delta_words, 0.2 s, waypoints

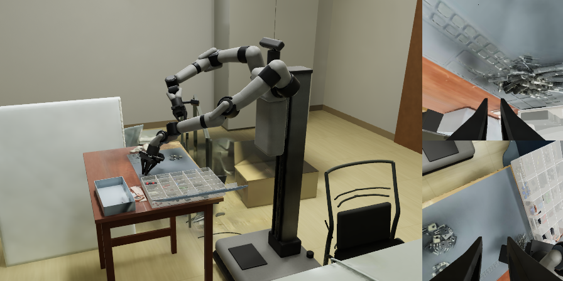R -140 623 1947, 28 82 -49, -7 -49 -87, 24. L -311 794 1735, -34 88 -34, 88 17 -43, 12. Camera 823, 0 34 94, 100 0 0

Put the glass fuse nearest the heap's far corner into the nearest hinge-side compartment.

R right 0 tipaway 0 open 1 L right 2 down 8 away 1 tipright 1 close 1
